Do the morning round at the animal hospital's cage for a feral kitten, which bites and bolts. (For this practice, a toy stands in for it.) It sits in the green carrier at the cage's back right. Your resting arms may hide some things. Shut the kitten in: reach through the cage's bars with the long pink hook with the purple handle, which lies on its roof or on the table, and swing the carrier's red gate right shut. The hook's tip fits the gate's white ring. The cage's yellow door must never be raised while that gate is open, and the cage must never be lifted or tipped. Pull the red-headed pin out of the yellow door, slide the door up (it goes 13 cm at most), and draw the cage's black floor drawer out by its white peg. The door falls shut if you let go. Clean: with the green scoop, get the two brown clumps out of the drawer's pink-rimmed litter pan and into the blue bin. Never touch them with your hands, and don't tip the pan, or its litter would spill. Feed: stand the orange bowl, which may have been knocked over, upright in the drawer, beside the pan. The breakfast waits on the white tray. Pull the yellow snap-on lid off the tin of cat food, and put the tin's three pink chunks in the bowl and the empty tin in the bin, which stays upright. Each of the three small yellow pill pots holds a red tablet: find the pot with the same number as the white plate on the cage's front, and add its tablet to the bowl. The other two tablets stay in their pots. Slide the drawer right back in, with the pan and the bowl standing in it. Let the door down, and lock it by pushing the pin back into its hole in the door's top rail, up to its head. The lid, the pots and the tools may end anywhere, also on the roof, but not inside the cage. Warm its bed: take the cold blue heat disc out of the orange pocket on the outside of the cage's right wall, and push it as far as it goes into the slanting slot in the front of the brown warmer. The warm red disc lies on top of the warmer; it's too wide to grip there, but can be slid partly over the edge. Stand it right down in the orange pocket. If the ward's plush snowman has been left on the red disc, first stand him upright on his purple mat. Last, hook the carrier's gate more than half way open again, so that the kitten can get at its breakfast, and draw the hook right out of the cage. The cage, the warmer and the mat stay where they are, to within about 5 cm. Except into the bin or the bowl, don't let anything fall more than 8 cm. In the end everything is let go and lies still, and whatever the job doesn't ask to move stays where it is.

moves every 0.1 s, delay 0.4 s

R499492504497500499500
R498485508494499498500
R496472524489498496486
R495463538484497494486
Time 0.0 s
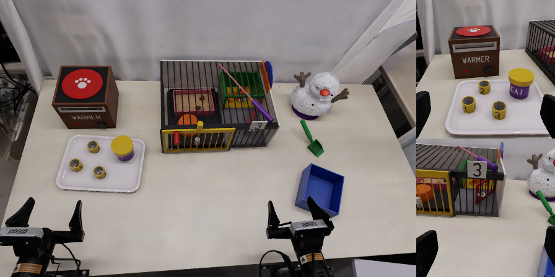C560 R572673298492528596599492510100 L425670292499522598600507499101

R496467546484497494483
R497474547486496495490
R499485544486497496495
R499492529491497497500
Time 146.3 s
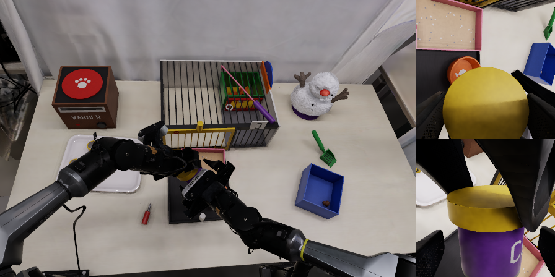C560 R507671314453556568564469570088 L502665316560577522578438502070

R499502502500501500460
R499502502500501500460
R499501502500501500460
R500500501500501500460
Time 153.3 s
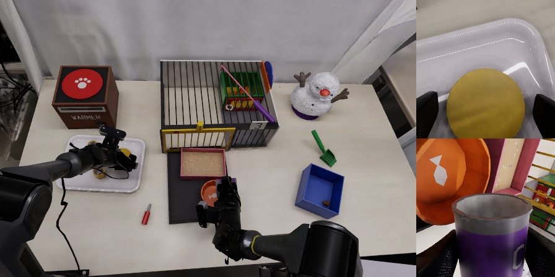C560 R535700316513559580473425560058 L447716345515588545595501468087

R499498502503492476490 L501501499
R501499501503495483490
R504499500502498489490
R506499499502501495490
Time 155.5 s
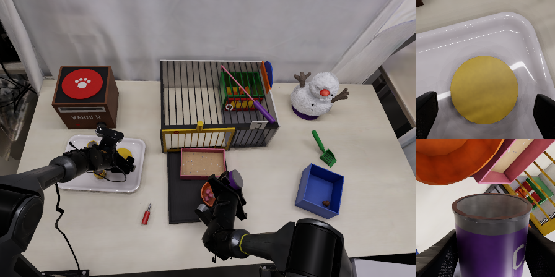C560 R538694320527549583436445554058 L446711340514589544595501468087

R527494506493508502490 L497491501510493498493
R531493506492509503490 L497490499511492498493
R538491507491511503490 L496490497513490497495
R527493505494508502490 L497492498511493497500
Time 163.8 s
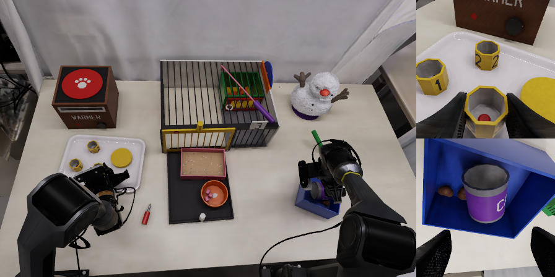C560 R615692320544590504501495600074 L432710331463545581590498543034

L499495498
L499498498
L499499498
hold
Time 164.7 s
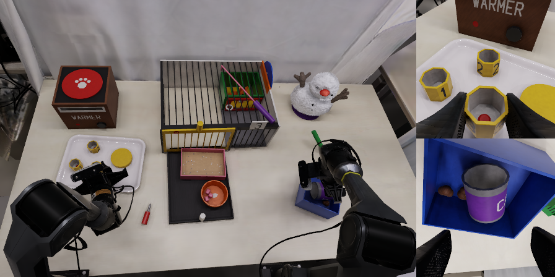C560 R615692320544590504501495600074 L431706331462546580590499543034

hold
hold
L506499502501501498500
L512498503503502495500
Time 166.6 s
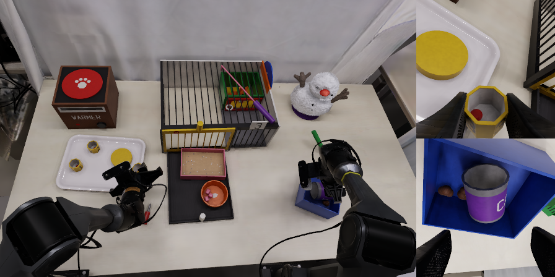C560 R615692320544590504501495600074 L465706331494560580587465533034

L540493493496503487500
L547492491495504485500
L537493493496503489500
L536493492496503489500
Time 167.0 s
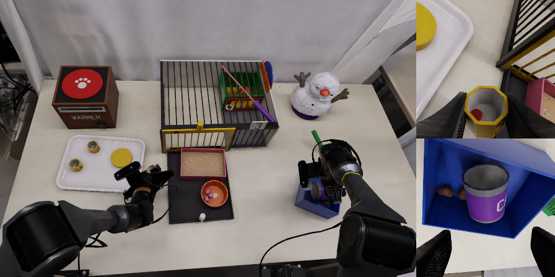C560 R615692320544590504501495600074 L476705329504563578584456532034

L539493490495503488500
L546492488494504486500
L536494490495503489500
L536495489495503489500
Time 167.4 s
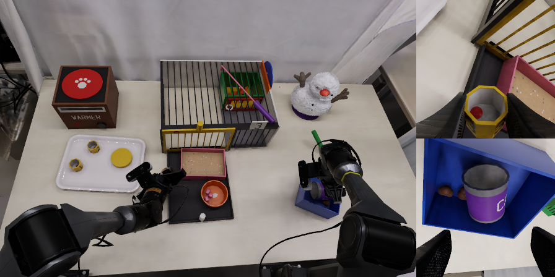C560 R615692320544590504501495600074 L488704327515566574579447531034

L539497487493503489500
L546496485492504487500
L535498488493503490500
L535500487493503491500
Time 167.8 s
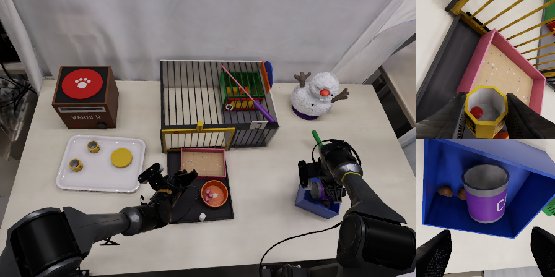C560 R615692320544590504501495600074 L499702324526567570573439532034

L538501485492503490500
L544501482490503489500
L534501486492503491500
L531503487492502492500
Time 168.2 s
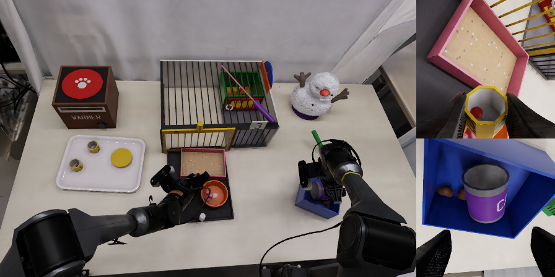C560 R615692320544590504501495600074 L510701320536568564566433535034

L528506488492502493500
L529506488492502493500
L526505488493502494500
L523503490494502495500
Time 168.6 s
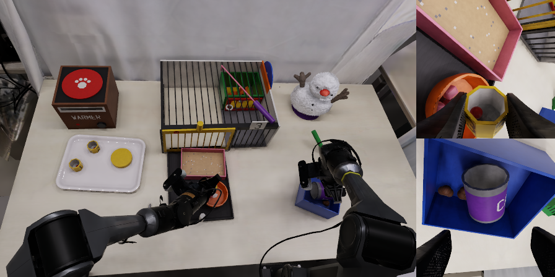C560 R615692320544590504501495600074 L521701316544569558559430539034

L520503492496502496500
L514502494497502498500
L511503496491502496500
L510504496485502493500
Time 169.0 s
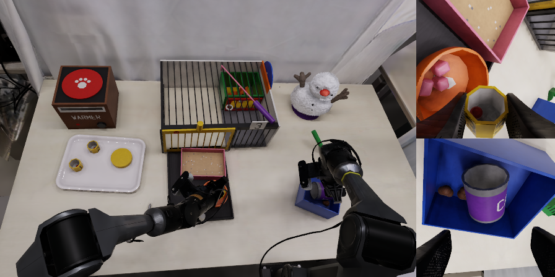C560 R615692320544590504501495600074 L528703313549570552554429545034

L508504497479501491500
L504504500477500491500
L502504500477501491500
L502503500477502491500
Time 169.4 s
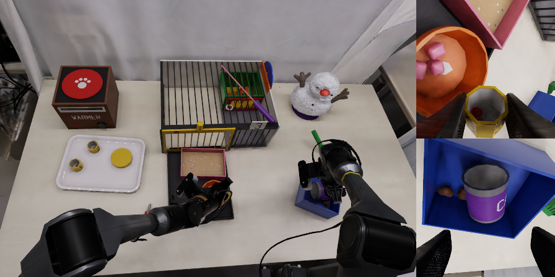C560 R615692320544590504501495600074 L531704311553572546552430549034

L503502499477503490500
L503501499476503491500
L503500497476503492500
L502500497476504492500
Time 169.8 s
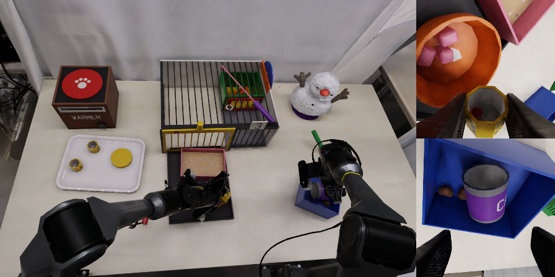C560 R615692320544590504501495600074 L532705311559575528546440566034

L502499497476505493500
L501499498476505493500
L500499498476505493500
L500499497475506494500
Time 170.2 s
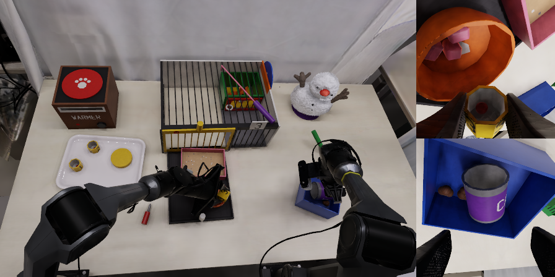C560 R615692320544590504501495600074 L531706311566574511541451577034

L499499497476508494500
L499499497476509494500
L498499497483507496500
L499499497490504498500
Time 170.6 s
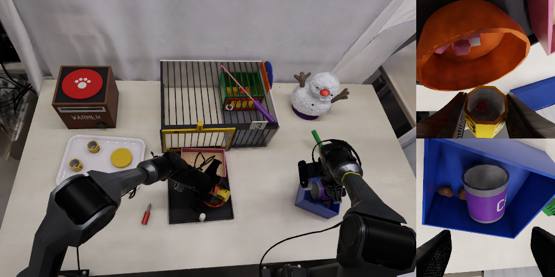C560 R615692320544590504501495600074 L532706311573567488541471587034

L499499497496502499500
L500499499
hold
hold
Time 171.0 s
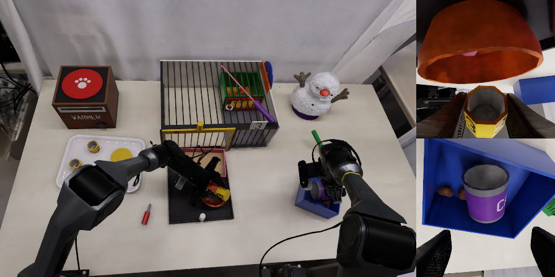C560 R615692320544590504501495600074 L531706311576557469545488588034

hold
hold
hold
hold
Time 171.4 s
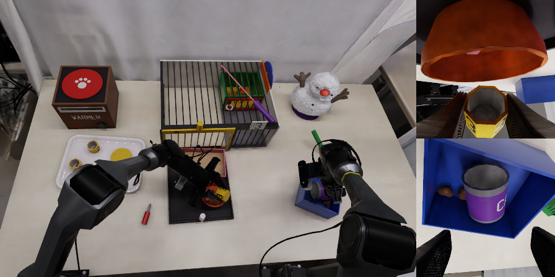C560 R615692320544590504501495600074 L531706310576556467546489588034

hold
hold
R493502500501500502500 L500490500
R485504500502500505500 L500480499
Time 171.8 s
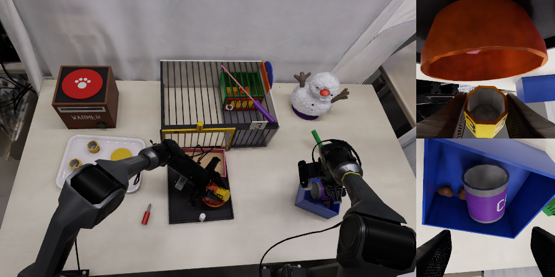C560 R615692320544590504501495600074 L531705311576556467546489588034

R471508498503502510500 L491483498505499502500
R461512495504503513500 L483488498511498504500
R457515493504503515500 L477496497515497506500
R456515492505504515500 L475503499517497507500
R455514493505504515500 L476504499518498506500
R454514493506504515500 L477504499518498506500
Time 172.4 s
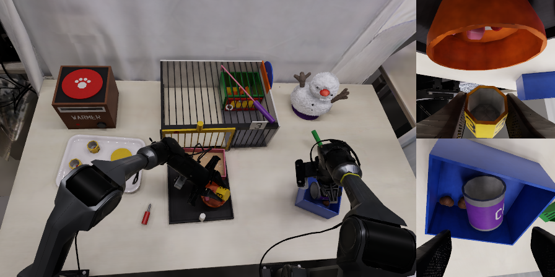C560 R612692320541591505503493600074 L531702310576556467546490588034

R468510495504504511500 L484502500513499504500
R468509494504504511495 L484503501513499505500
R464509493504505512495 L482503502515498505500
R456511492505506514500 L478504502517498506500
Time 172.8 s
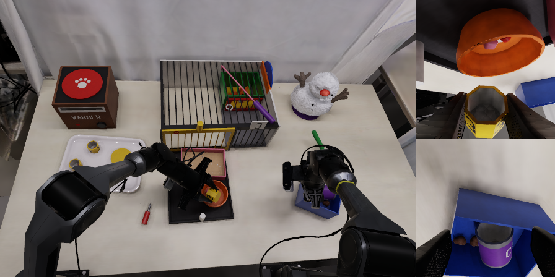C560 R596696317524597508508490599074 L522702309572567479544479587034

R468509494504505510500 L485502501513499505500
R468508493504506510500 L485502503513499505500
R465508492504506511500 L483502504514498506500
R459509490505507514500 L477503504517498507500
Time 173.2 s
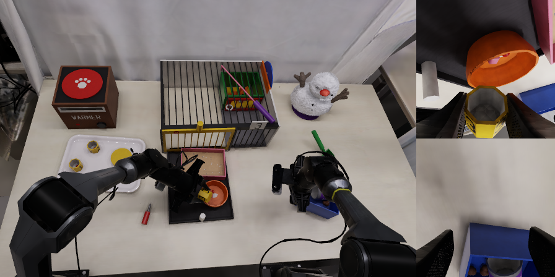C560 R585698315512599512513487598070 L516703309568573490544470585034

R456509489505509515495 L475504506518498508500
R456508489505510515495 L473503508519498509500
R459508489504510514500 L475503509517498509500
R460508487504511514500 L473502510518497509500
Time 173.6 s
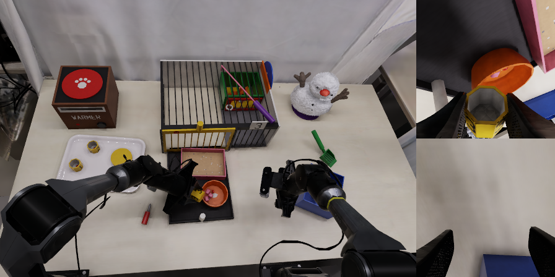C560 R573700312501599515520485597070 L510704310563577502544462582034

R459509486504512514500 L470503511518497510500
R465508487504512512500 L472502510517498510500
R466508486504514513495 L469502513517497511500
R466508484504515513495 L466501514518497513500
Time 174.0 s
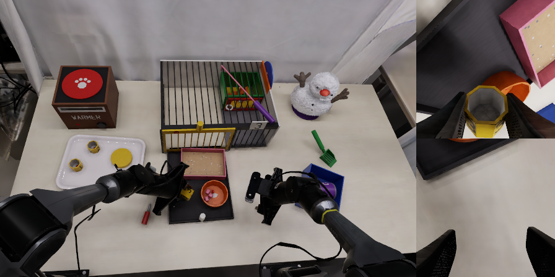C560 R559702308487597520531485594065 L502705312555582516546453576034

R474507487503513511500 L471501511515498511500
R475508487504515511495 L468500512516497513500
R474508485505517512495 L463500514517497515500
R482507489504514509500 L470500511514498512500
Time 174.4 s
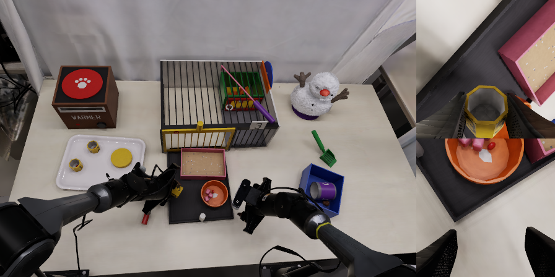C560 R547705303476594526544487589062 L493706315546583531550447569034

R485505491504516510500 L468499512515498513500
R483505491505516510500 L464498514516497515500
R488505492504514508500 L470497511513498512500
R489504495505515508495 L467496513513498514500
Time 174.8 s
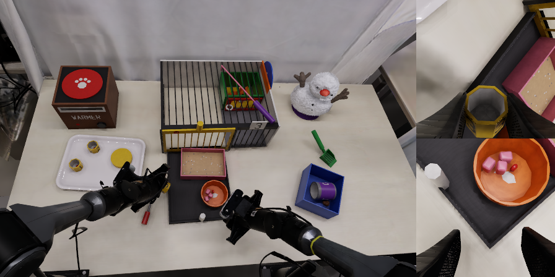C560 R537707297468589533557491581056 L482707318533583545555445563034

R488503495507516509495 L463496514513497516500
R491503496506513507494 L468496512512497515500
R490500498507515508492 L463496513512496517500
R486498497509516509494 L458497513512496520500
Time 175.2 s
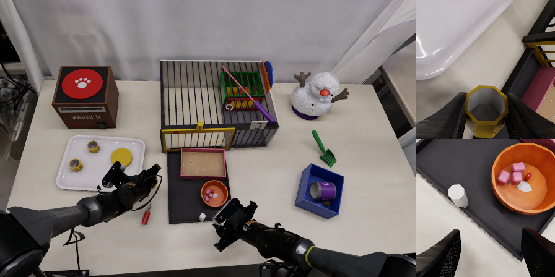C560 R531707293463584541569495572055 L473707321520581556561445558034

R491499498508512507500 L466498509509497516500
R491497498510514508500 L464499509509497518500
R486495496512515508500 L460499510510497520500
R490495497510512506500 L453499512510496525500
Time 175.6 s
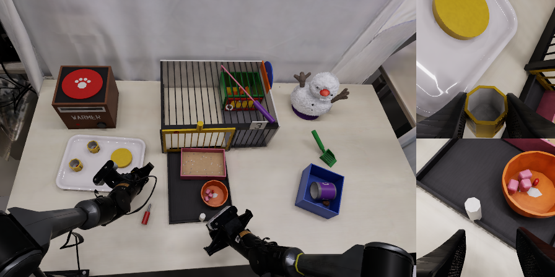C560 R525707291461577551578498563045 L464706325507576565567448553034

R497495502507509504500 L451497513510496527500
R502498505504504501500 L453497512509497528500
R502499504503502500500 L453498511508496528500
R502499504 L455499509506497528500
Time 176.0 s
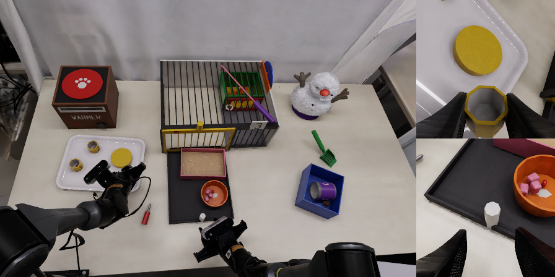C560 R520707287462569562586500552044 L453706327491570571574457552034

R502499504 L459500508504497527500
R502499503 L469499506503499521500
R501500502 L477502504502500517500
L483504504502500513500
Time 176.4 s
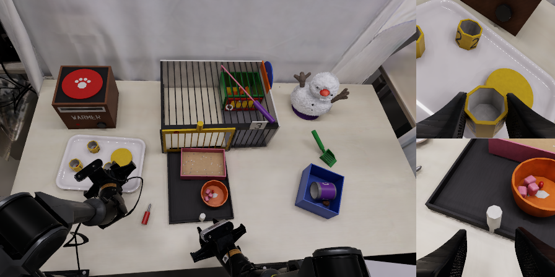C560 R519706288464566566588501547044 L440707331471560575581474552034

L486506504502500512500
L488504504503500510500
L490501504503500508500
L494500504503500506500
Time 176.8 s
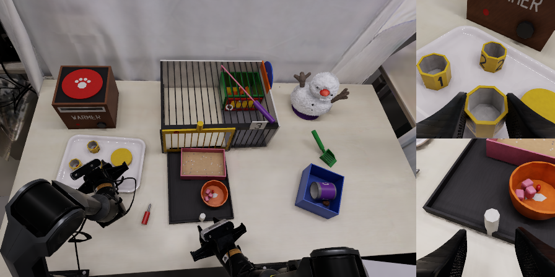C560 R520706288465565568589500546044 L431709332458552574584491554034

L497501503503501504500
L499502503503501503500
L500503502503501502500
L500500502503501502500
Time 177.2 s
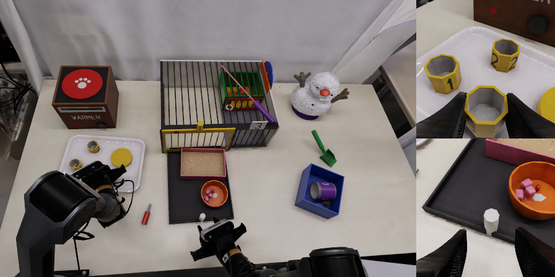C560 R520706289465565568589500546044 L428712332454550573584498554034

L500498502503501502500
L500498501
L500498501502501501519
L500498501501501501519
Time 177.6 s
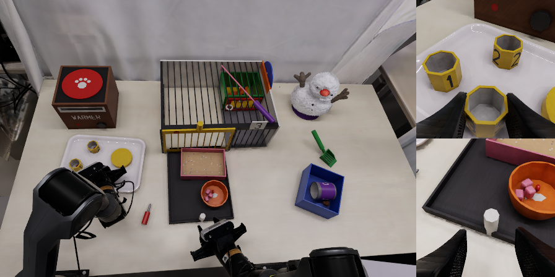C560 R520706289465565568589500546044 L427715333453548574584500554034

L500497501501501501512
L500497500
L500497500
L499497500
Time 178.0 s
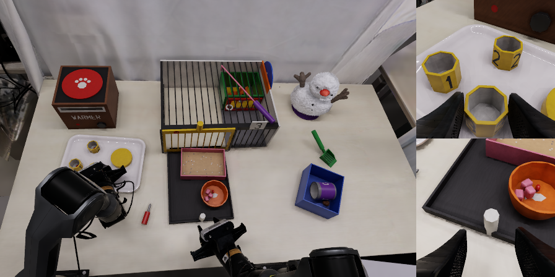C560 R520706289465565568589500546044 L427715333453548574584499554040

L499498500
hold
hold
hold
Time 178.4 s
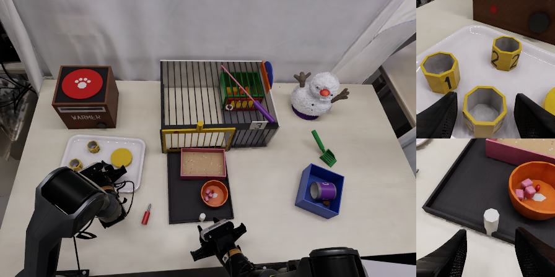C560 R520706289465565568589500546044 L427714333453547575584499554052

hold
L505495491
L510489483
L514485476
L514484473
L519480487501506498500
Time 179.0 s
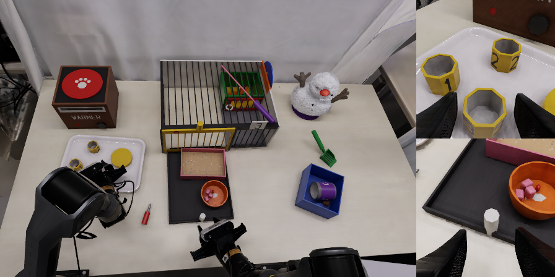C560 R520706289465565568589500546044 L427714333453546575585499553052

L524475501501513497500
L531473510502518496500
L536475512502521496500
L527484508501516498500
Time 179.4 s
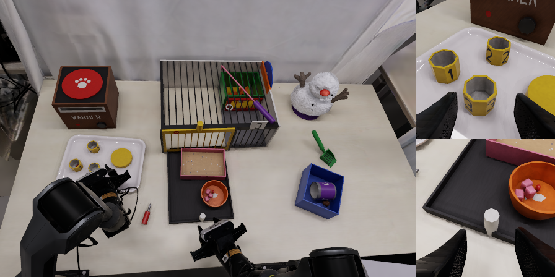C560 R520706289465565568589500546044 L433709327454546576585498552052

L528485507502516498500
L532483506503517498500
L528486505502515499500
L531484505503516499500
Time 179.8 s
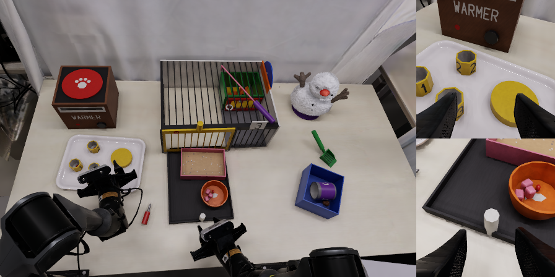C560 R520706289465565568589500546044 L441700330470544585593493536052

L535483506504517499500
L530485505503514499500
L534484505504515499496
L539481505505517498500
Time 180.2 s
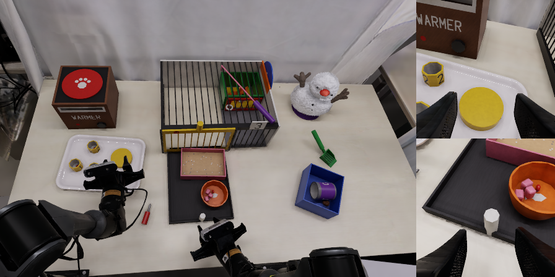C560 R520706289465565568589500546044 L449695332485541590598491520052

L536483505504515498500
L539482505505516498500
L542481504505517498500
L537483503505515498500
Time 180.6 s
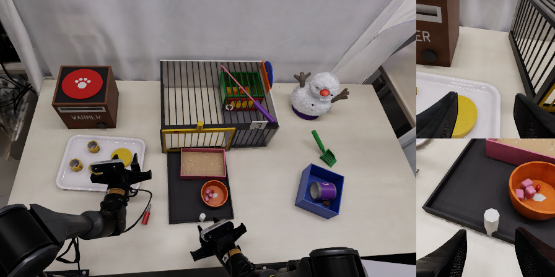C560 R520706289465565568589500546044 L458691334500537593599490504050

L539482504505515498500
L542481505506516498500
L536484505505514498500
L538485505505515498500
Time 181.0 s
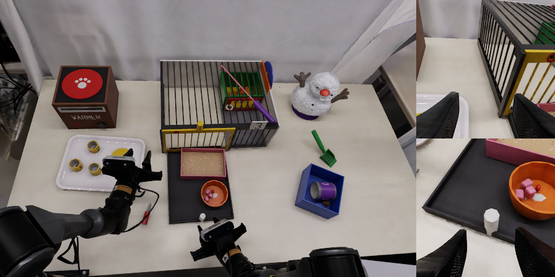C560 R520706289465565568589500546044 L469686336516532593599490486048

L540488506504516499500
L535491506503513500500
L536491509504514500495
L535493512504514501495
